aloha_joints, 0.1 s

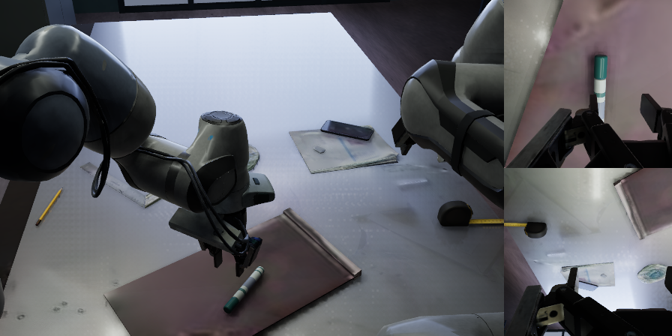R joints -2 -63 -8 -158 -5 127 -5, 355 -350 412, 50 -2 -86, 1 100 -1, 87. L joints -15 8 -21 -135 4 144 -4, 412 -11 116, 0 -1 -100, 57 82 -1, 49. Camera -363 13 880, 82 -8 -56, -9 -100 0
[-0.255, 0.142, -0.369, -2.365, 0.076, 2.516, -0.074, 0.55, -0.034, -1.093, -0.139, -2.764, -0.092, 2.214, -0.090, 0.99]

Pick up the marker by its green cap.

[-0.277, 0.190, -0.366, -2.312, 0.119, 2.492, -0.111, 0.55, -0.034, -1.093, -0.139, -2.764, -0.092, 2.214, -0.090, 0.99]
